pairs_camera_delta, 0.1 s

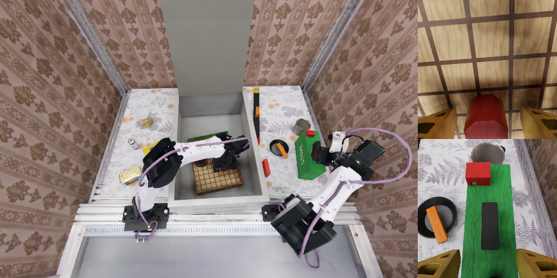R 464 49 728, 10 -26 96, 99 10 -8, 44. L 73 140 856, 5 49 87, 99 -16 4, 50. Camera 845, -3 -50 -87

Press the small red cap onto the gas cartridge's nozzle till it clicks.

R: position x=+0 y=+0 z=+0 grip=-1 | L: position x=-2 y=+0 z=+0 rotation rx=-0.3 ry=-0.3 rz=+0.2 grip=-1
